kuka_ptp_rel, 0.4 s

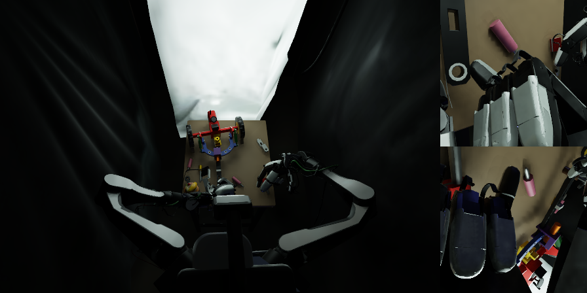R joints -32 -51 67 42 -39 -43, 308 -158 65, -32 94 -14, -51 -4 86, 65, tips 47 118 64, 48 28 72, 27 74 -2, 39 71 -18, 48 69 -36. L joints 44 -62 30 150 15 -11, 318 32 37, 34 4 -94, 8 -100 -1, 20, tips 33 -101 64, 36 -44 71, 25 -74 9, 40 -72 -4, 57 -69 -15. Camera -100 38 1163, 49 -1 -87, 1 -100 1

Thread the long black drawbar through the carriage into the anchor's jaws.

R: GRIP(70.5)
L: PTP_REL {A1 -4.05, A2 1.14, A3 4.17, A4 22.09, A5 -7.29, A6 -23.75}
L: GRIP(0.0)
